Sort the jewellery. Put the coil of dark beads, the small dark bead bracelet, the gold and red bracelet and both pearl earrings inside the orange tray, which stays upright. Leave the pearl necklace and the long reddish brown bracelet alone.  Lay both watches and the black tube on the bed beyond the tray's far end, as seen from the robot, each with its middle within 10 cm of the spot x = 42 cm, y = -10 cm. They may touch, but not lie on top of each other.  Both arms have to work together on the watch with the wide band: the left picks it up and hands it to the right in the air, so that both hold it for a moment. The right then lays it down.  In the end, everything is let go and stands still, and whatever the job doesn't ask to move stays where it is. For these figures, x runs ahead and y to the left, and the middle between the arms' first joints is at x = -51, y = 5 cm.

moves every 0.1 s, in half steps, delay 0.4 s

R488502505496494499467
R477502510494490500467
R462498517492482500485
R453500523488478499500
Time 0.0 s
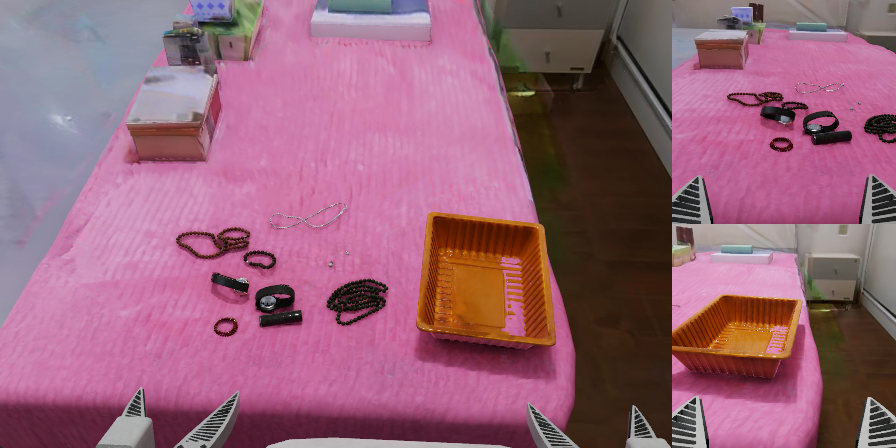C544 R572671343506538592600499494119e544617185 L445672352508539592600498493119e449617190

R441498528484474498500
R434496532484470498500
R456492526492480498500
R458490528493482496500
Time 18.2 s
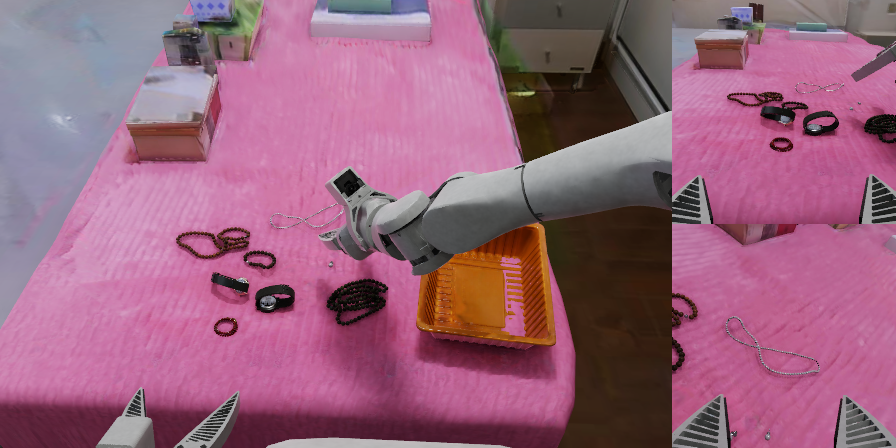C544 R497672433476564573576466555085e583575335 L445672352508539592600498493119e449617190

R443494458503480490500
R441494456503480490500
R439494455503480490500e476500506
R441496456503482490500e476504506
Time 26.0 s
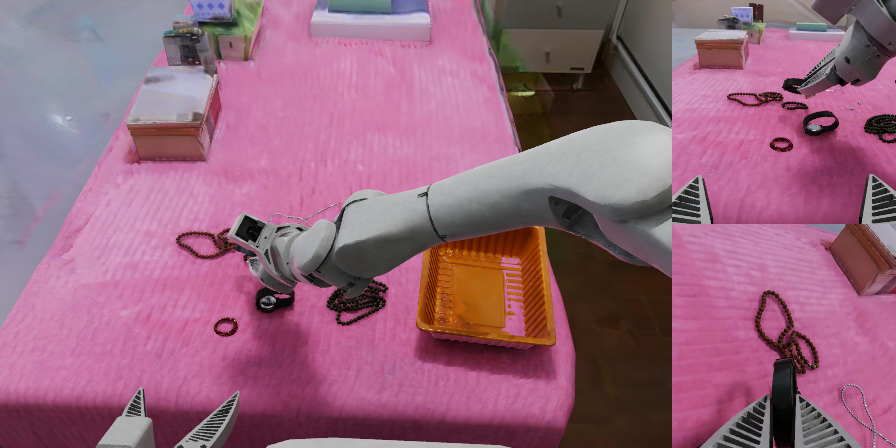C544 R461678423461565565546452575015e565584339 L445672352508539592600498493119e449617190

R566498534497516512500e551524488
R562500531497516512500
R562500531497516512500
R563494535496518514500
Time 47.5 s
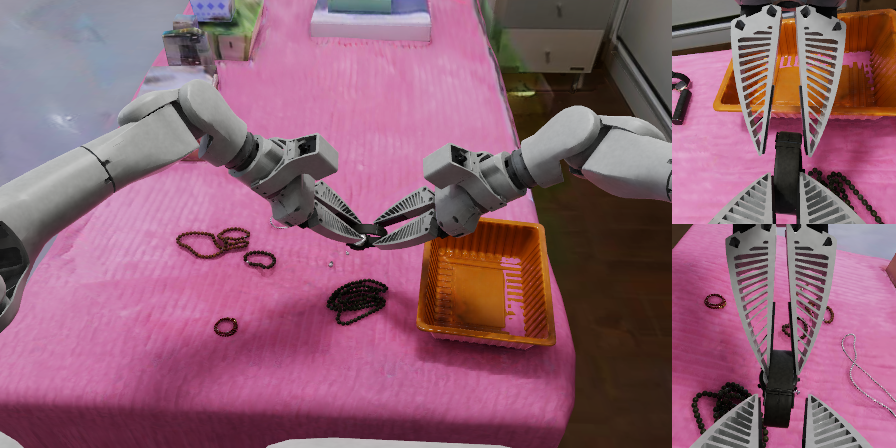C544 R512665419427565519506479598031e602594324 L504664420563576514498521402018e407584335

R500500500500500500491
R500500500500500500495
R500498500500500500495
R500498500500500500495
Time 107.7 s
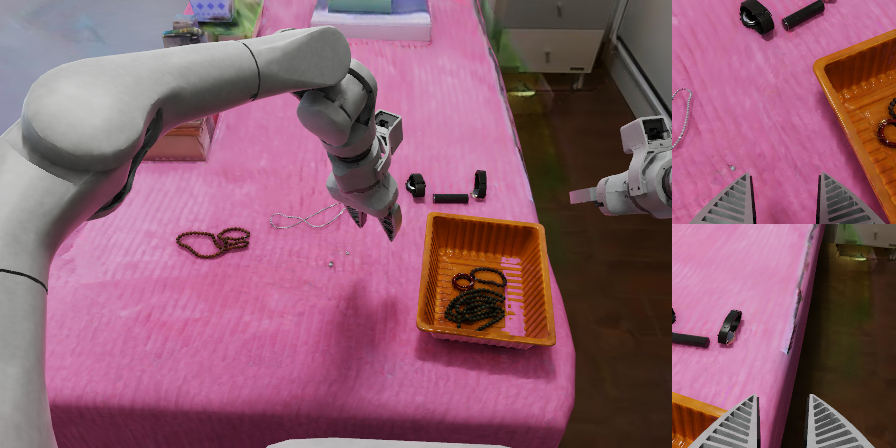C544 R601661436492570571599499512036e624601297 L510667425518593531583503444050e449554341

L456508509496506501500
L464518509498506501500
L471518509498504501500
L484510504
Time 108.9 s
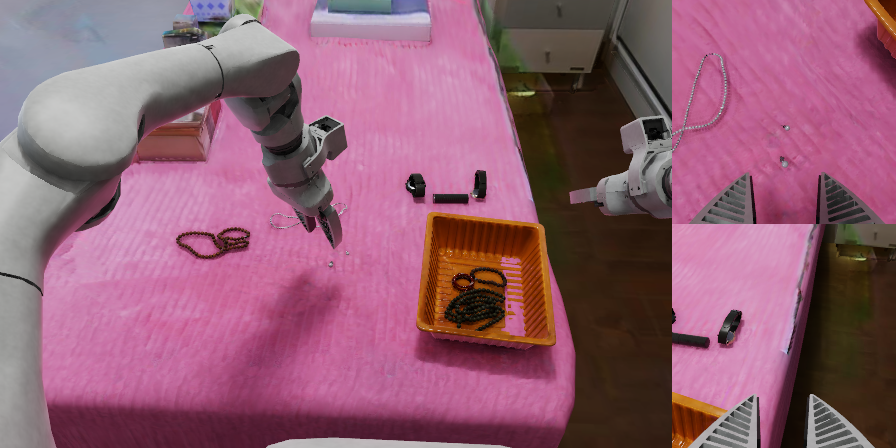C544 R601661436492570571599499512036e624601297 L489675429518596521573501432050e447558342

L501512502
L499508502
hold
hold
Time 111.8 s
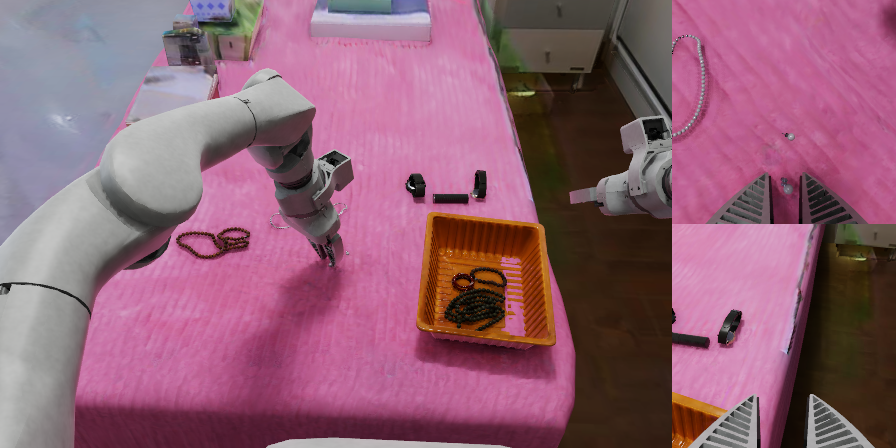C544 R601661436492570571599499512036e624601297 L492693432519596521572501431021e458572344

L500504500
L502506499
L502504499
L502504499
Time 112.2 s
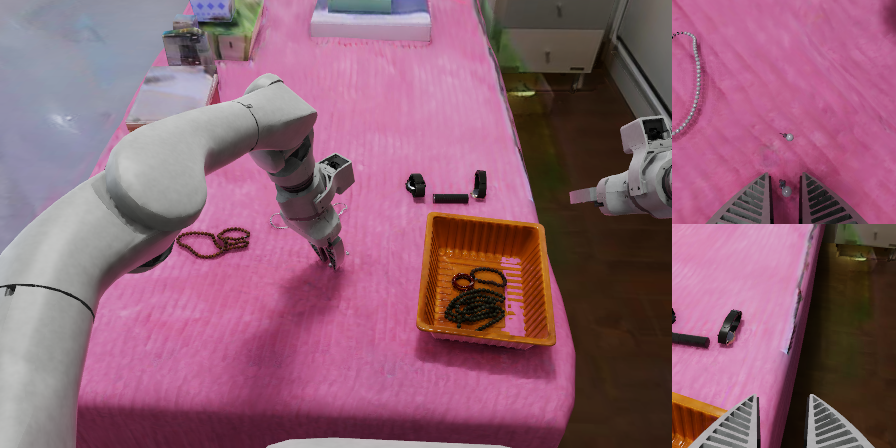C544 R601661436492570571599499512036e624601297 L492694432519596520572501431021e459573344

hold
hold
hold
hold
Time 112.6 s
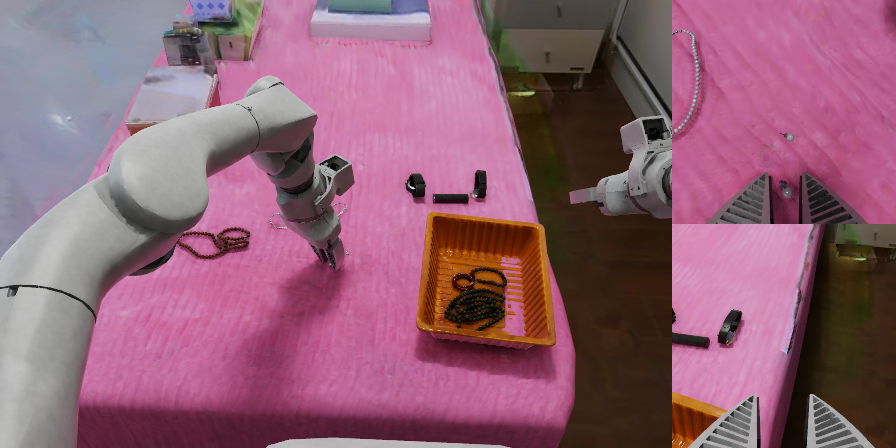C544 R601661436492570571599499512036e624601297 L492695433519596521572501431021e459574344

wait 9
L501502498500500500495
L501502498500500500495
L502502499500500500494
L501500498500500500494
L501500498498500499494
L503498497498500499495
L503500497500500500495e496496501
L501500496500500500495
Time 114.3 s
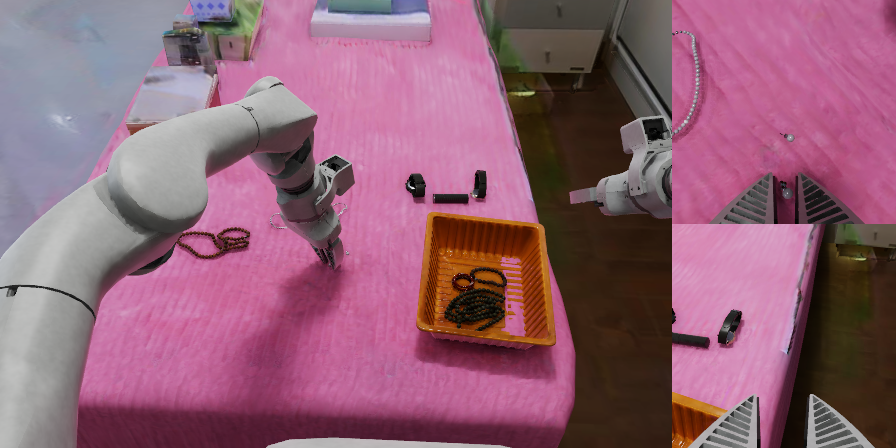C544 R601661436492570571599499512036e624601297 L492695433518596521572501431014e459574345

L501500496498500499495
L501500496498500499495
L501502496500500500507e496498501
L499502496
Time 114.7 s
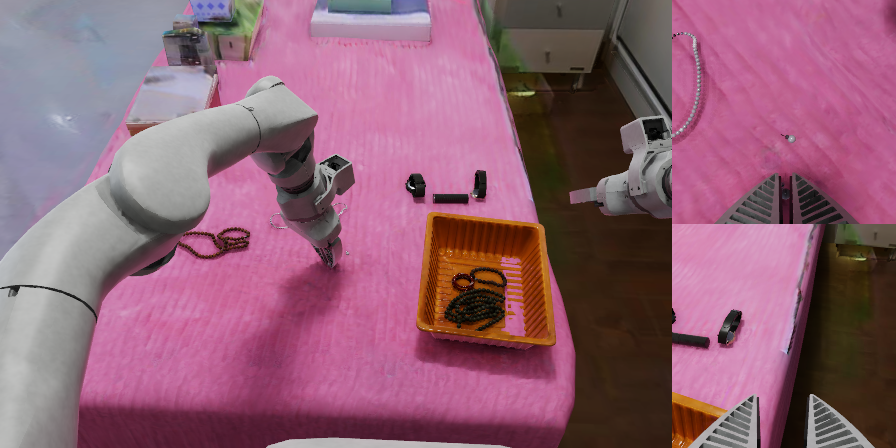C544 R601661436492570571599499512036e624601297 L492695433518596521572501431006e459574344

L501500496
L501500496
L501500496
L501500496
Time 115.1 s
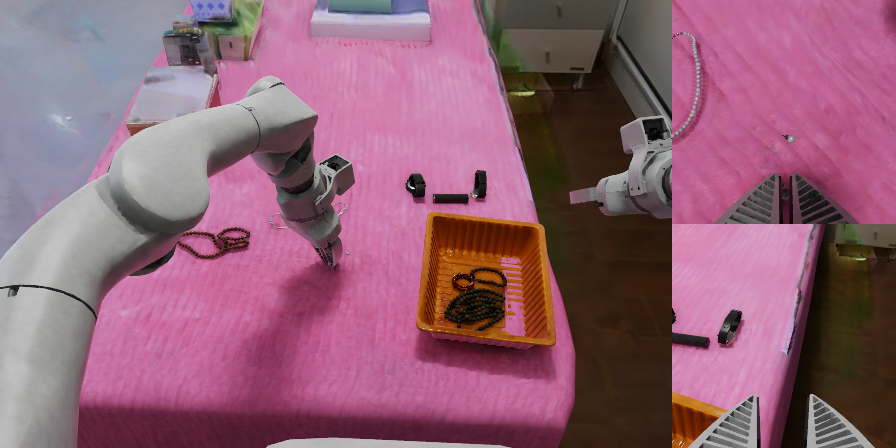C544 R601661436492570571599499512036e624601297 L492695433519596521572501430006e459574344

L501500496
L501500496
L501500496
L501490496
L501478496
L500462500
L501450502501498498500
L512438503503496497500
L518430503505494497500
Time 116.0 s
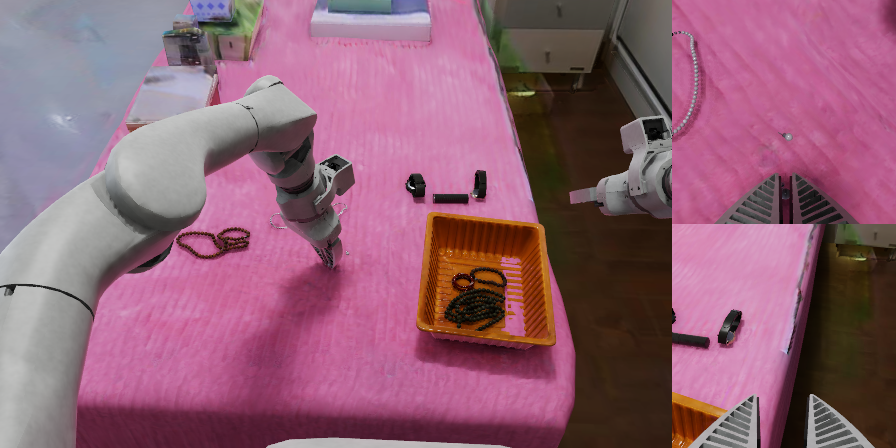C544 R601661436492570571599499512036e624601297 L492694432519596520572501430007e458573344

L541432500505494495500
L564438500508494494500
L573458498508494494500
L569474497507494496500
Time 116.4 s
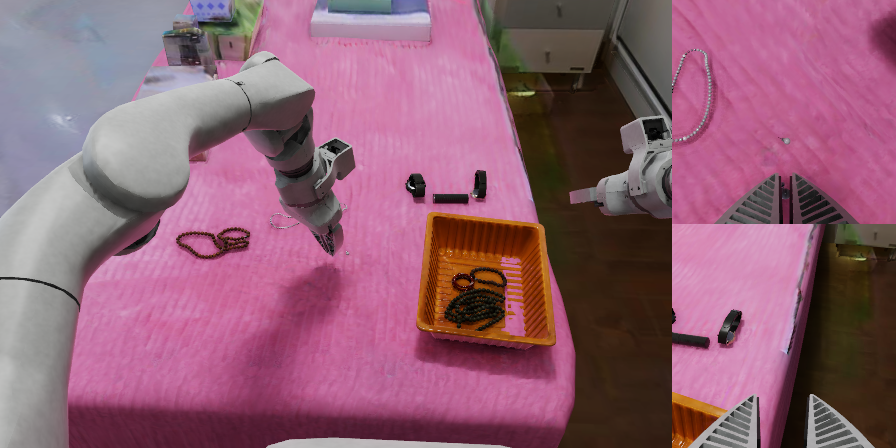C544 R601661436492570571599499512036e624601297 L493685432519596522573501432007e456567344

L563484498505494497500
L569488497505496495500
L573490498508494494500e503514503
L567494497508494494500e501516504
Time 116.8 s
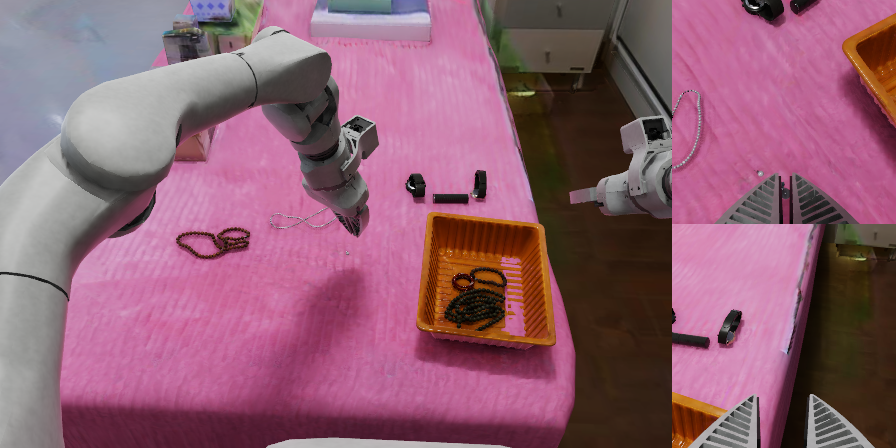C544 R601661436492570571599499512036e624601297 L505674432521594528577502436007e455561342

L562502491503494495500
L571494496506494493500
L571492498506494493500
L567496497505494495500
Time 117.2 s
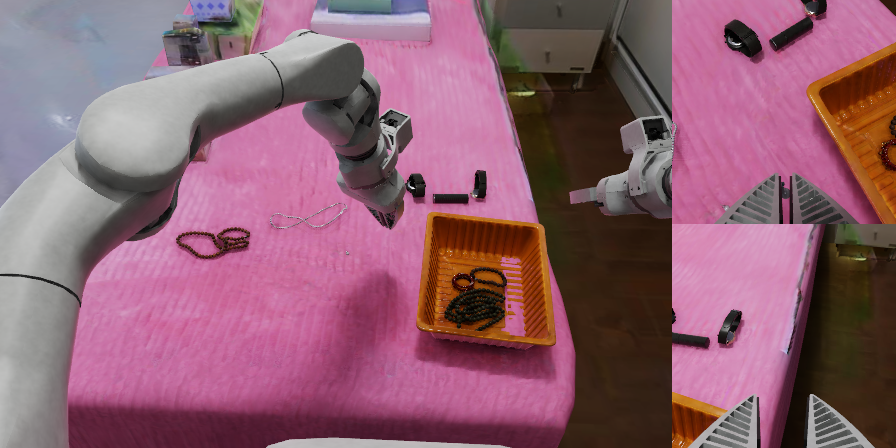C544 R601661436492570571599499512036e624601297 L519671432523591534580503439007e457561342

L575496499508494494500e525524500
L561498497505496495500e516522500
L551516495505494497500
L562520500505492495500
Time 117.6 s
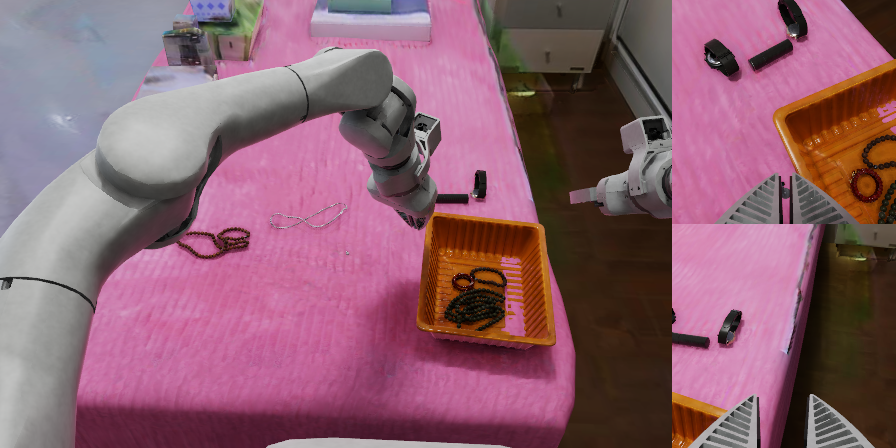C544 R601661436492570571599499512036e624601297 L530670432524589538582502443007e460563342

L549514494503496495500
L538524496503498497500
L540538498503496497500
L532550498503496497500
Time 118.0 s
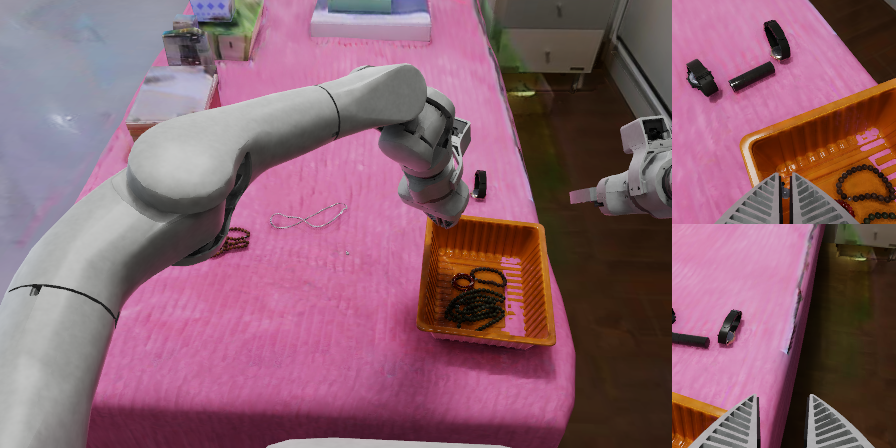C544 R601661436492570571599499512036e624601297 L543670432525586544585502447007e466568342

L519554499505496497500
L506534502
L502530499
L499530504502498499500
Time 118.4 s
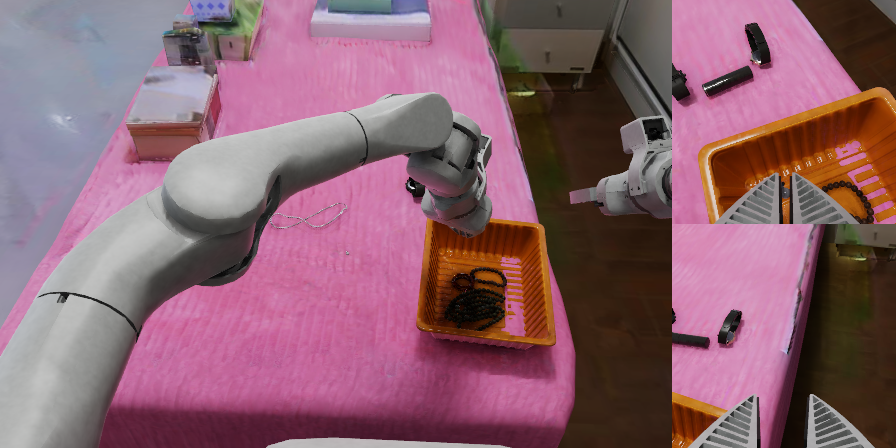C544 R601661436492570571599499512036e624601297 L552676431526585546586501450007e471572341

L501526502e490526506
L499522502e490524506
L497528497
L494524498500498500500
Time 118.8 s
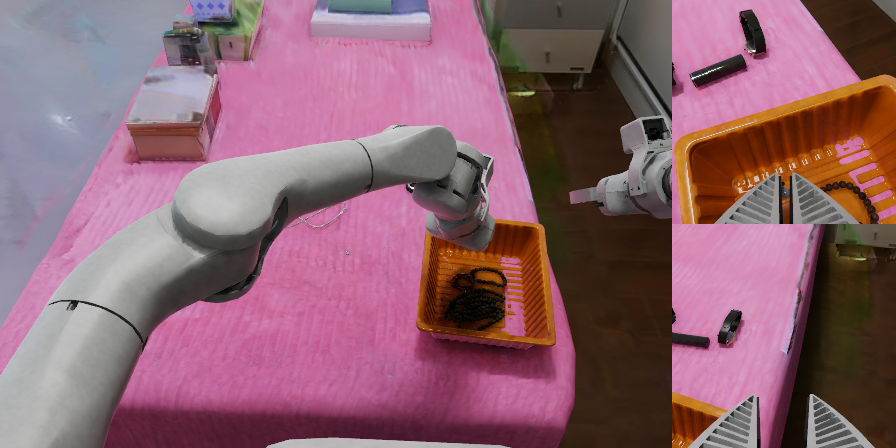C544 R601661436492570571599499512036e624601297 L553683431526584548587501451007e472577341

L500512500
L499510502
L499510504
L499512504
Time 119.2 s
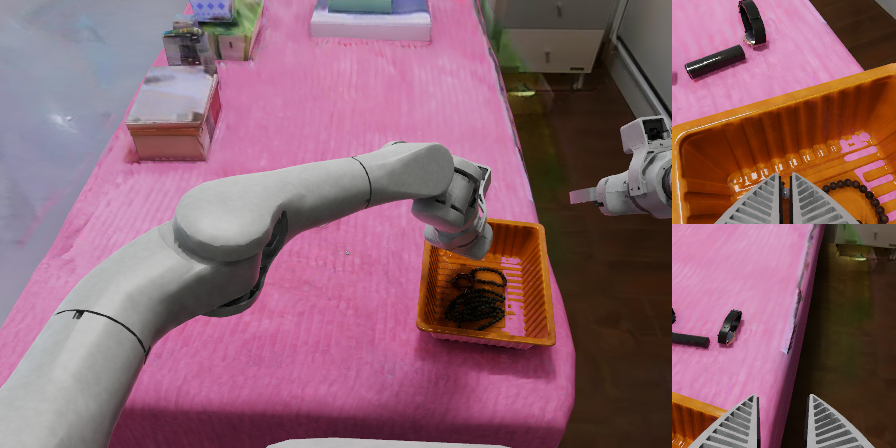C544 R601661436492570571599499512036e624601297 L553688431526583549587501452007e471582342

L501510504
L501508502
L501508502
L501506504
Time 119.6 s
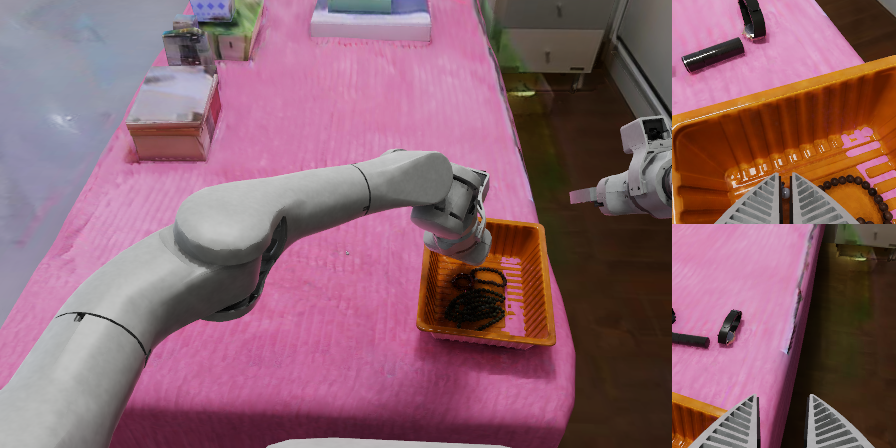C544 R601661436492570571599499512036e624601297 L553690431526583549588501452007e471583342

L501502504
hold
hold
hold
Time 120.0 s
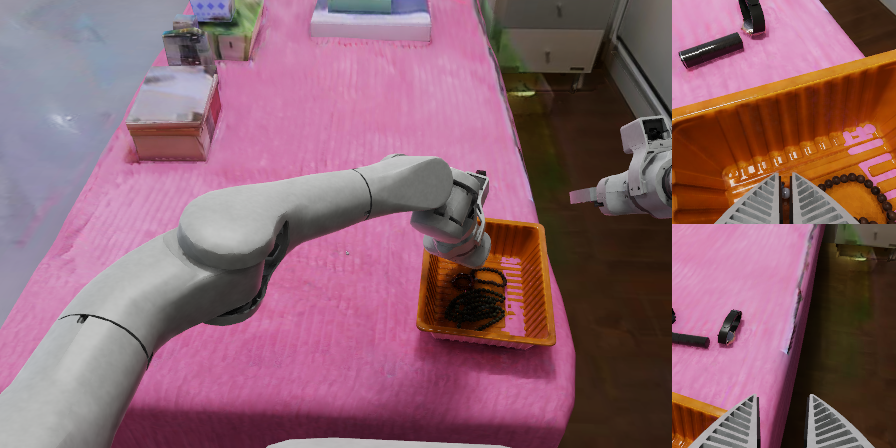C544 R601661436492570571599499512036e624601297 L553692431526583549588501452007e472584341

hold
hold
hold
L500500500501500498515
L500500500500500500515
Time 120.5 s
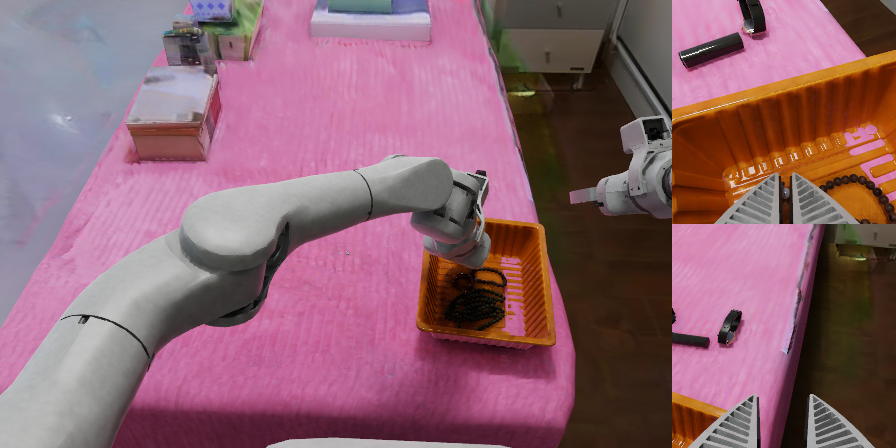C544 R601661436492570571599499512036e624601297 L553692431526583549588501452007e472584341

L498500499500500500509
hold
hold
hold
L501488498
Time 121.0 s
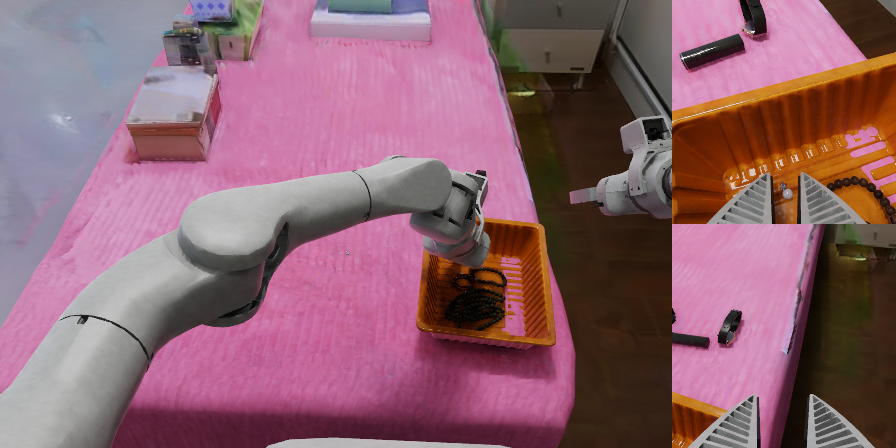C544 R601661436492570571599499512036e624601297 L553692431527583550588501452019e472584341

L500476500
L500460500
L501450498
L494436498498502501500
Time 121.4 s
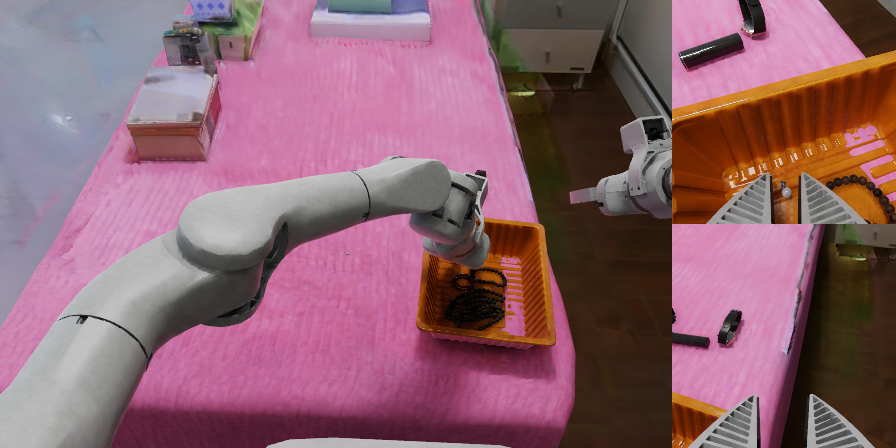C544 R601661436492570571599499512036e624601297 L553692431527583550588501452020e471584342

L488428499
L458428502495502503500
L433434503493504504500
L421454508495502505500e431480513
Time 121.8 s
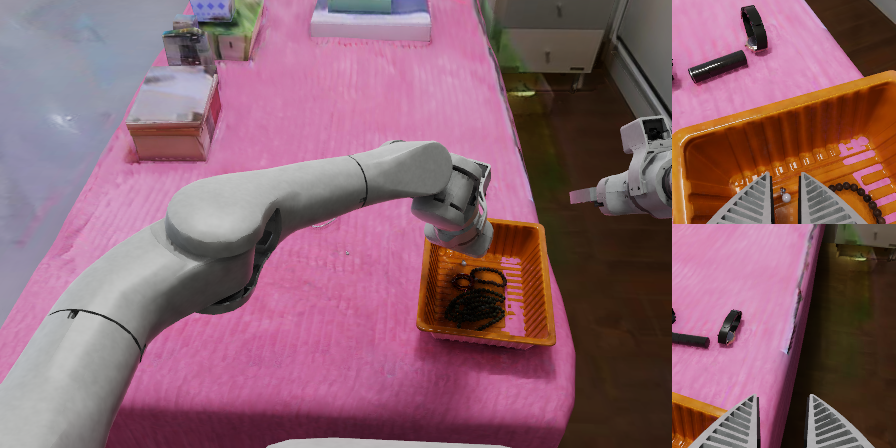C544 R601661436492570571599499512036e624601297 L553684431527583549588501452020e468580342

L427472504495502503500e431494511
L424498499495502505500
L427496502495502503500
L429490502495504503500
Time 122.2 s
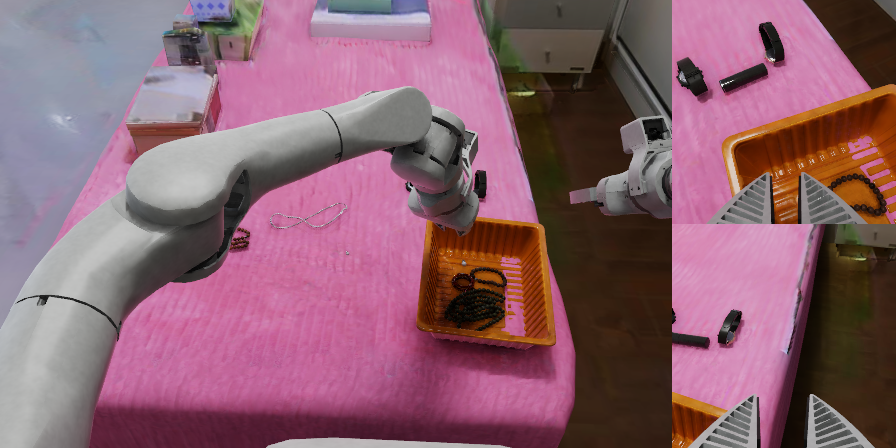C544 R601661436492570571599499512036e624601297 L544671432526585546587501450020e461572344

L429490504495504503500
L429492504495502503500
L423494503495502503500
L427494502495502503500
